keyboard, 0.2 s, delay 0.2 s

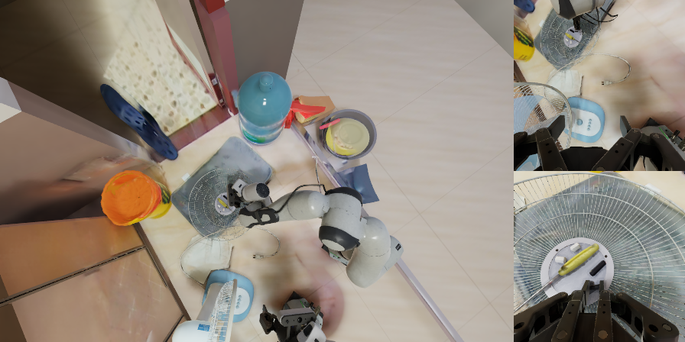R -153 1164 36, -52 85 -5, -10 0 100, 19. L 71 804 -391, -27 95 18, 96 28 -6, 87. Camera 1191, 0 99 17, 100 0 0

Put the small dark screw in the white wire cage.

R> x19
